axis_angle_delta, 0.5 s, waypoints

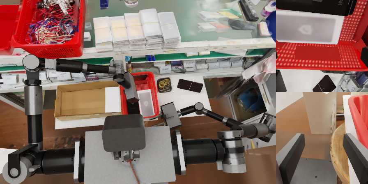R 202 -129 90, -21 95 -24, 98 19 -9, 38. L 373 -43 175, 11 -27 -96, 98 17 7, 82. Camera -33 -34 1250, 36 -2 -93, -7 -100 -1

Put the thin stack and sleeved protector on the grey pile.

right position: 0.0 0.0 0.0
left position: 4.1 -4.2 -9.8; rotation: -0.08 1.00 0.01 8.8
